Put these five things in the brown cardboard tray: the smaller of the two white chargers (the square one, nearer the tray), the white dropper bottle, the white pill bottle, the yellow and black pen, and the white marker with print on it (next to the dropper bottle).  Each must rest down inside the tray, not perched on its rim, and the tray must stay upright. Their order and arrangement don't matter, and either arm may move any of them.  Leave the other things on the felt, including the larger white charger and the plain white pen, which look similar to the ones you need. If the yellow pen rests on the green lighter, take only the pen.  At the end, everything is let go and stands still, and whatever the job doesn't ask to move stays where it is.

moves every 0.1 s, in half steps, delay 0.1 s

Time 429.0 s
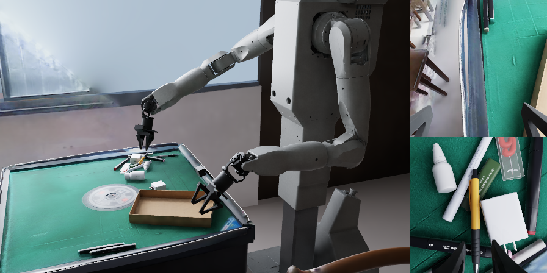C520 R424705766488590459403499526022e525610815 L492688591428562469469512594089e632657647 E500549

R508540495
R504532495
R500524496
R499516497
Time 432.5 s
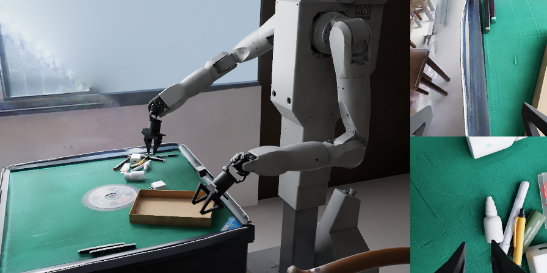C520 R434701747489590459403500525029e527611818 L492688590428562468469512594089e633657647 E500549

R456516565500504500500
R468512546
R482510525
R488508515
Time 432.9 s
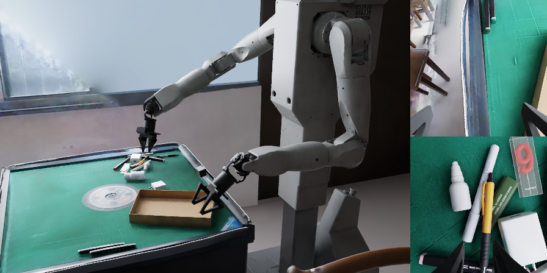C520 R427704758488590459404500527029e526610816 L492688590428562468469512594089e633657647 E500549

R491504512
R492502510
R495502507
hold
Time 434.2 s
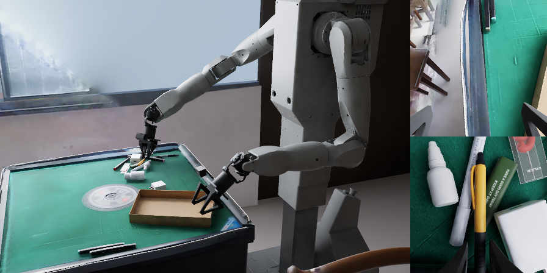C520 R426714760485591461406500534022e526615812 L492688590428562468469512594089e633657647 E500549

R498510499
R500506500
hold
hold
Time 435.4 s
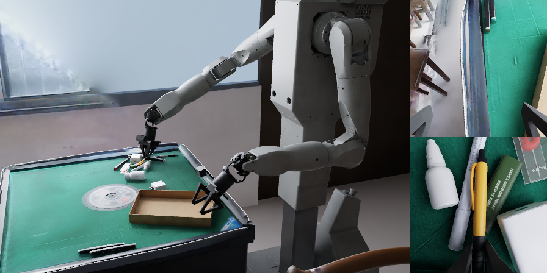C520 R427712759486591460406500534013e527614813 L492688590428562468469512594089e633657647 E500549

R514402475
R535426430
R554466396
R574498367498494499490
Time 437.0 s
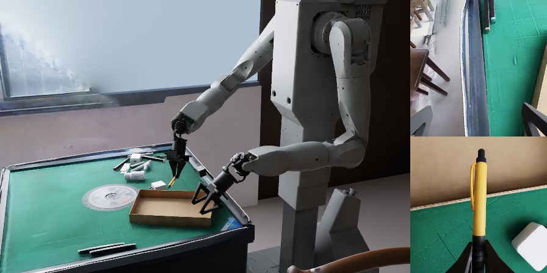C520 R472699670490591460403500522013e530633785 L492688590428562469469512594089e633657647 E500549

R568494359
R558506370
R537512375
R524542415
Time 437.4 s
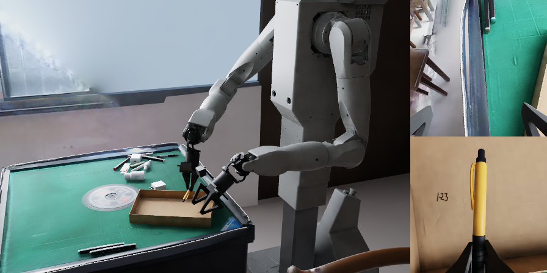C520 R482702645489591459403498523013e527635769 L492688590428562469469512594089e633657647 E500549

R529570451
R519574490
R499560513e497496492
R498530506e486490497
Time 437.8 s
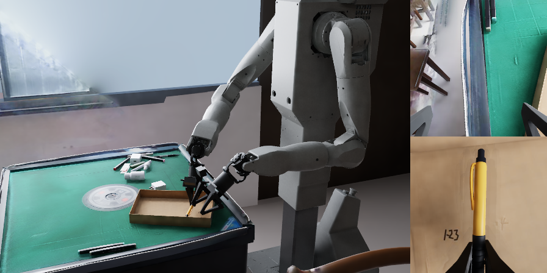C520 R489716639491591459402500522013e529637759 L493688590428562468469512594089e633657647 E500549

R489510500
R489504500
R497506503
hold
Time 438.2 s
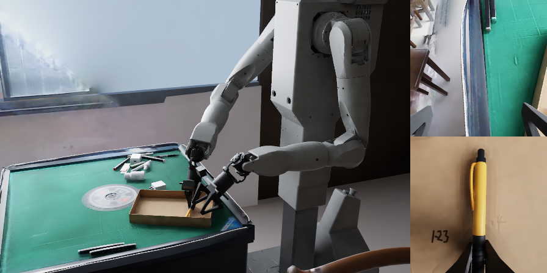C520 R486716639490591459402499522013e528636759 L492688590428562468469512594089e633657647 E500549

hold
hold
R503498499500498500528
R503498499500498500528
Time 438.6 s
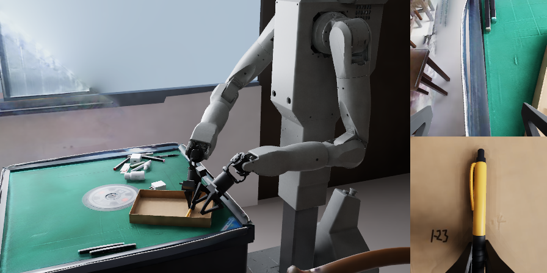C520 R486716639490591459402499522017e528636759 L492688590428562468469512594089e633657647 E500549

R502476501500498500523
R501454503500500500505
R489418517e465470540
R474398539e454458559
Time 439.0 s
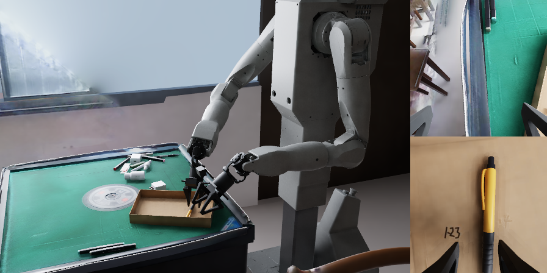C520 R490709638493590458402502520039e525634763 L492688590428562468469512594089e633657647 E500549

R436424589501504503500
R416464624500506504500
R417500650504512501500
R429512659506514500500
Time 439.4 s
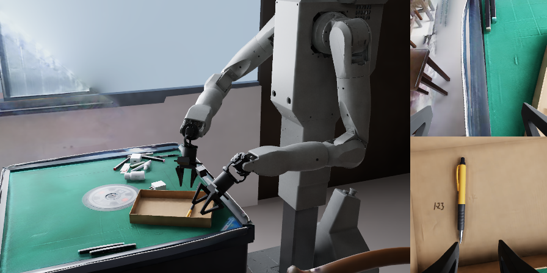C520 R477697656489590458403499523039e520626778 L493688590428562468469512594089e633657647 E500549

R436510647503516499500e498456606
R435502638500516500500e499452598
R430498640501518503500
R425496641503518503500
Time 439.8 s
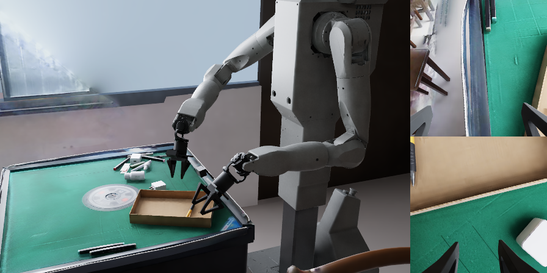C520 R466699683486590460406500533039e520619797 L493688590428562468469512594089e633657647 E500549

R430498640502518501500
R435502642503518499500
R440504642503518499500
R434502646504518501500
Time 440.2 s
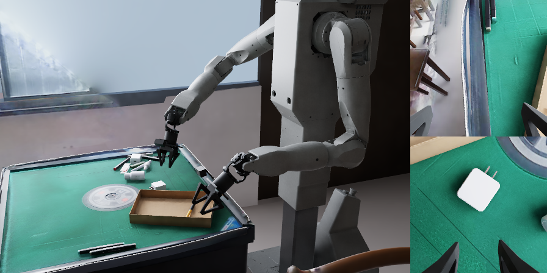C520 R453698708481590462410500544039e523612811 L493688590428562468469512594089e633657647 E500549

R431500643502516501500
R433500643502514501500
R431500641502510501500
R435498638502508501500
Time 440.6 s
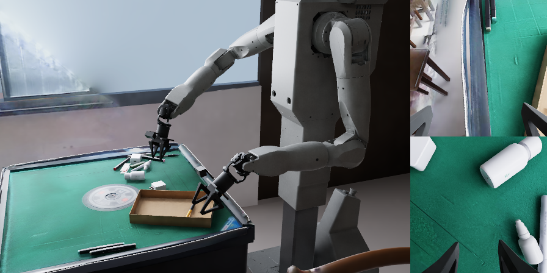C520 R441699734479590463414501551039e525605820 L493688590428562468469512594089e633657647 E500549

R441502617503506503500
R451508595
R470518561
R483526539
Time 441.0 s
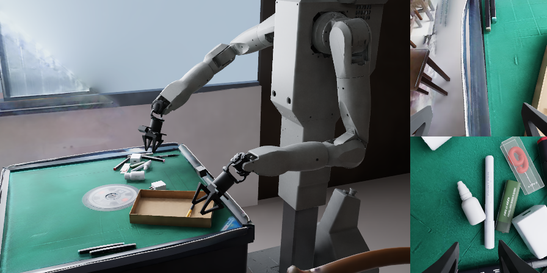C520 R431701754476591465416499555039e526602824 L493688590428562468469512594089e633657648 E500549

R492524516
R497522503
R499516497
R499512497
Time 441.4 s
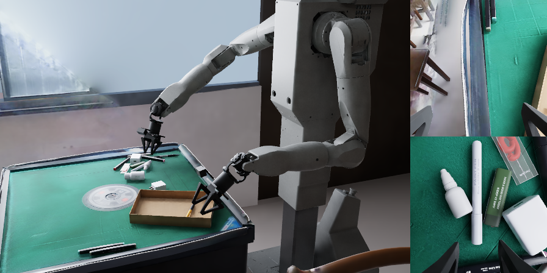C520 R430705755476590464416499554039e525603823 L493688590428562468469512594089e633657648 E500549

R500506500
hold
hold
hold
R499518502500500500487
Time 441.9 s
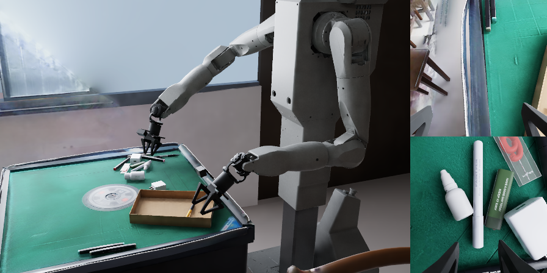C520 R430706755476590464416499554039e525604822 L493688590428562468469512594089e633657648 E500549

R503536503500500500487
R504544500501500498493
R510544497
R504532495
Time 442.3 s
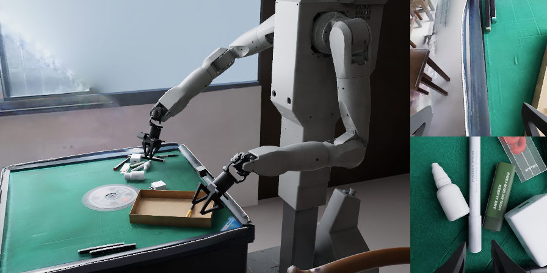C520 R430713756476590465416499554026e525606819 L493688590428562468469512594089e633657648 E500549

R501524496
R500516500
R502514501
R503508499
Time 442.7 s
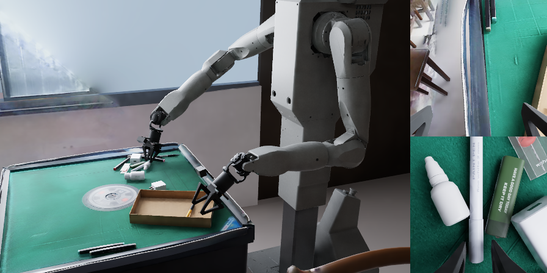C520 R430716756476590464416499554026e524608817 L493688590428562468469512594089e633657648 E500549

R503506499
R503502499
R503502499
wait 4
R502502501500500500480
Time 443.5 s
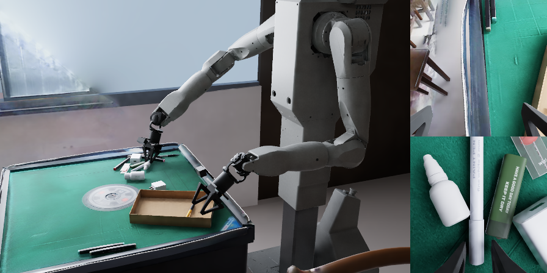C520 R430716756476590464416499554026e524609817 L493688590428562468469512594089e633657647 E500549

R502500501500500500480
R500500500500500500491
R499500502500500500492
R499480502500500500492
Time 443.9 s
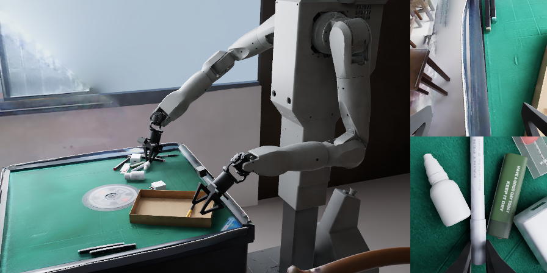C520 R430716756476590464416499554014e525608818 L493688590428562468469512594089e633657647 E500549

R501458498500500500492
R504420491
R503392486
R516410442499498504490
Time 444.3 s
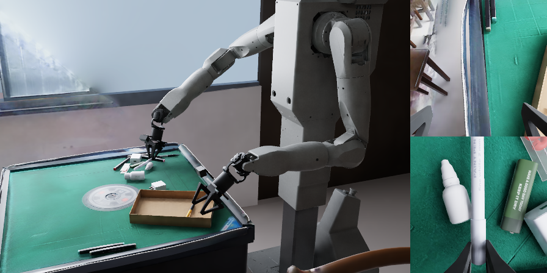C520 R435707752479591465415501553014e525605821 L493688590428562468469512594089e633657647 E500549

R530444400499494504490
R556480365498488499490
R571500345497484497490e495546457
R565502349496482499490e494548448
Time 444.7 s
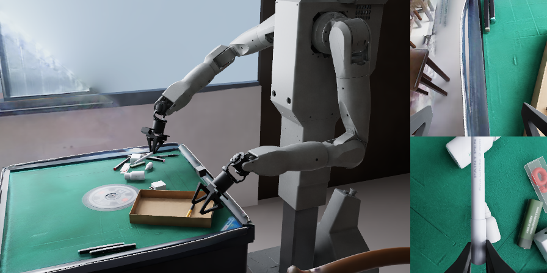C520 R442699732479591464413499549014e525605820 L492688591428562469469512594089e633657647 E500549

R561500356498482499490
R558498362498480499490
R552490357497480501490
R551488354497480501490
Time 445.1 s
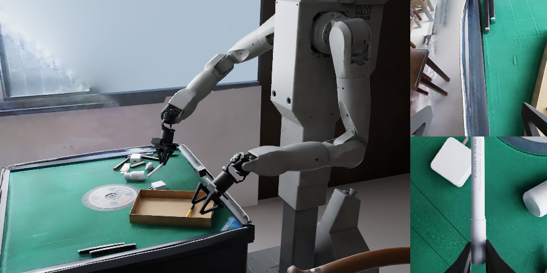C520 R454700706485591462407500537014e523613809 L492688591428562469469512594089e633657647 E500549

R553488353497482501490
R555490354497482501490
R555490354497484501490
R552490355497488501490
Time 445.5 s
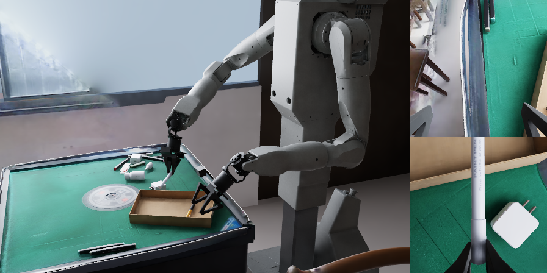C520 R466700679490591460403500525014e519620793 L492688591428562469469512594089e633657647 E500549

R552490355497490501490
R551510363498494499490
R552526368
R535552413e503520418
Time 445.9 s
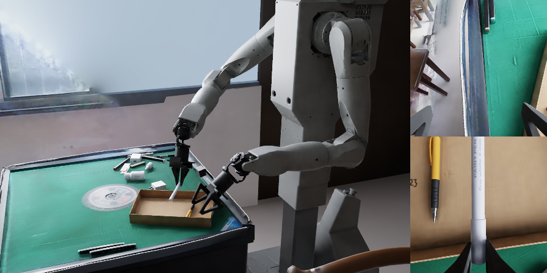C520 R475701653491590458402500521014e518626776 L492688591428562469469512594089e633657647 E500549

R521570455e501510445
R501560492
R480542507
R489524502
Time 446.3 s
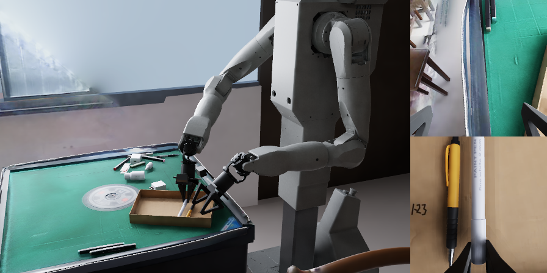C520 R479715648492591459402501521014e520629766 L493688590428562468469512594089e633657647 E500549

R494514498
R497504497
R497500497e491492496
R496498499e489490500
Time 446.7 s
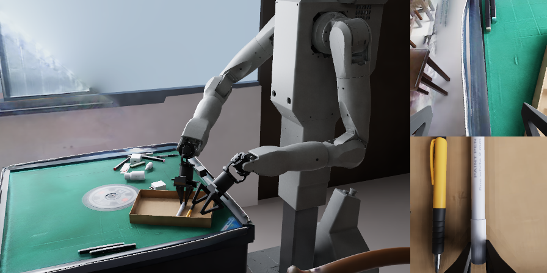C520 R478716647491591458402500521014e519629765 L493688590428562468469512594089e633657647 E500549

hold
R493498502
R497500503
R495498502
R498498499
hold
R500500500500500500538
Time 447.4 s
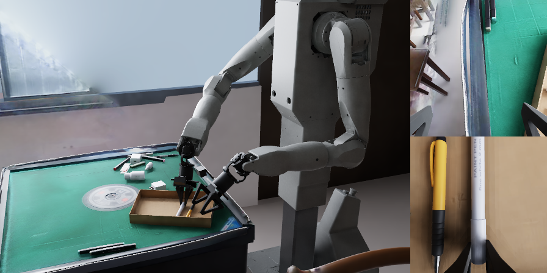C520 R478716647491591458402500521014e518628765 L493688590428562468469512594089e633657647 E500549

R500498500500500500538
R500474500500500500530
R500452500500500500510
R489422524
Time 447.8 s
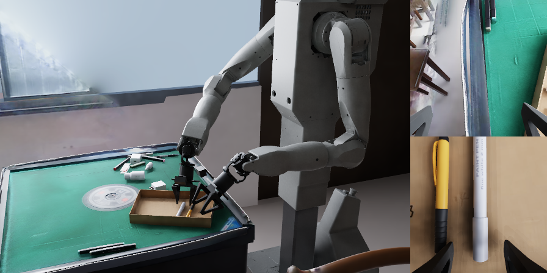C520 R480713647493591459402501520051e517626767 L493688590428562468469512594089e633657647 E500549

R467398543e459448563
R437426592e456434588
R414462626502498507500
R407494649504498506500
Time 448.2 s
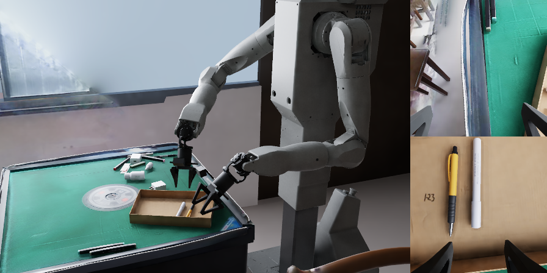C520 R471697658492589456402500519052e512618780 L493688590428562468469512594089e633657647 E500549

R424508655506498502500
R426502643502496501500
R424496638501496503500
R416492637500496504500
